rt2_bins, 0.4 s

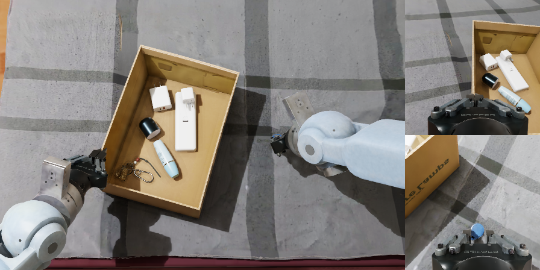R 520 -129 14, 31 15 -94, 44 -90 0, 24. L 468 234 107, 67 -23 -71, -29 -96 3, 2. Camera 115 40 1234, 32 0 -95, -1 -100 0

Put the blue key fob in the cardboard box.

0 127 129 134 129 128 128 226 128 128 128 128 128 128 255
